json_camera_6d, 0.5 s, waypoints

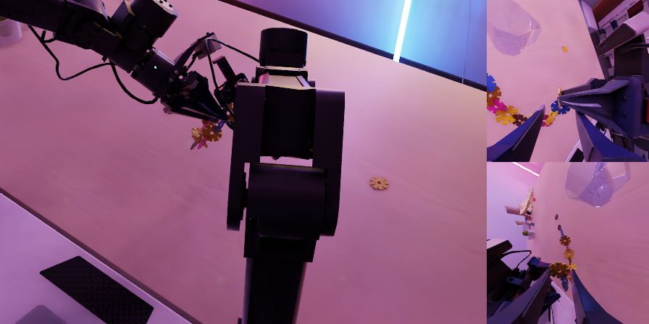R -21 -78 921, -37 -1 93, 50 84 22, 31. L -45 -71 926, 77 56 30, 35 1 -94, 44. Camera 707, 0 -75 -66
{"right": {"position": [-0.021, -0.078, 0.921], "rotation": [0.779, -0.546, 0.307, 0.502, 0.837, 0.215], "gripper": 0.031}, "left": {"position": [-0.045, -0.071, 0.926], "rotation": [0.528, -0.827, 0.192, 0.354, 0.009, -0.935], "gripper": 0.044}}

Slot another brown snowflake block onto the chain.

{"right": {"position": [-0.019, -0.079, 0.922], "rotation": [0.784, -0.550, 0.288, 0.504, 0.835, 0.221], "gripper": 0.000}, "left": {"position": [-0.086, -0.104, 0.966], "rotation": [0.556, -0.773, 0.306, 0.527, 0.043, -0.849], "gripper": 0.046}}
